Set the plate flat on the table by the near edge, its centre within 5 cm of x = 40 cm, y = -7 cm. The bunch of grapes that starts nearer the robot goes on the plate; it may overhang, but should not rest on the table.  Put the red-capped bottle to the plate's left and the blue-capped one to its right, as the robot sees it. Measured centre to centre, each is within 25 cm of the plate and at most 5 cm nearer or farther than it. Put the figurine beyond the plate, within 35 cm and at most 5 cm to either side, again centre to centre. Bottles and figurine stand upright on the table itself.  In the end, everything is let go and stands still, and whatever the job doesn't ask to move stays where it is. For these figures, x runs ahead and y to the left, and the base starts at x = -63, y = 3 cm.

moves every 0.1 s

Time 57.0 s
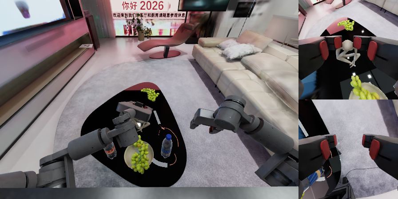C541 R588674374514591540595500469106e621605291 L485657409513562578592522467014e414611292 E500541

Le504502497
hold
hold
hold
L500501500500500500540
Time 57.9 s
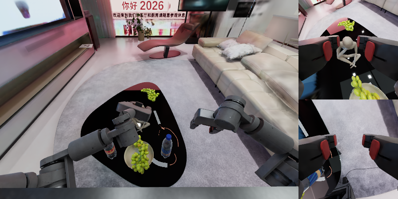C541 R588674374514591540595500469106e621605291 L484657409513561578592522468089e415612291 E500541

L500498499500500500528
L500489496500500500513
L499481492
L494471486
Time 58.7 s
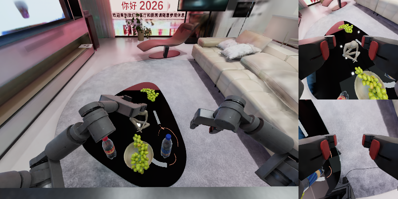C541 R588674375514591540595500469106e621605291 L472637398524563574589516457106e402613291 E500541

L439494479495514494500
L436497480495515494500e427502476
L439497480494516495500e449495468
L466496486498508496500
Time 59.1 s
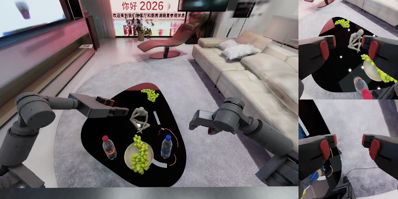C540 R589673376512591540595500470106e624604292 L448636392541566563580507440106e380615285 E500541

Re502488491 L473496488500506496500e514501473
Re501491493 L463497483498509495500e480492479
R501504499 L461496486498508496500e460488491
R500506500 L470495489498507497500
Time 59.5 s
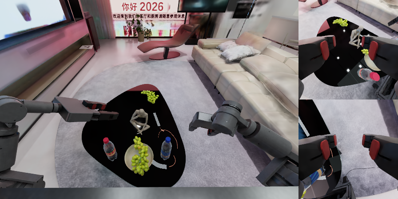C540 R587681375513591540595500469106e621609289 L433643387552565556572501431106e374622279 E500541

R500506500 L485497494499504498500
R500504500 L497498498
R500503500
hold
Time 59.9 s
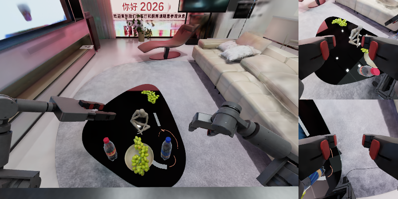C540 R588682375513591540595500468106e621609289 L430643386554564554571500429106e371620279 E500541

hold
hold
hold
hold
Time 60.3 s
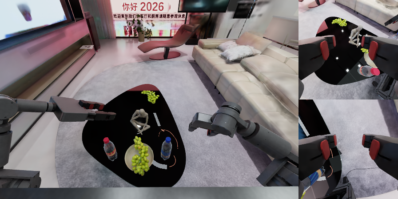C540 R588682375513591540595500468106e621609288 L430643386554564554571500429106e371620279 E500541

hold
hold
hold
hold
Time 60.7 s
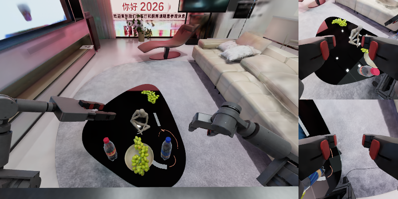C540 R588682375513591540595500468106e621609288 L430643386554564554571500429106e371620279 E500541

hold
hold
hold
hold
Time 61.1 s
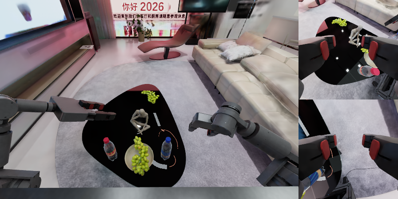C540 R588682375513591540595500468106e621609288 L430643386554564554571500429106e371620279 E500541

done
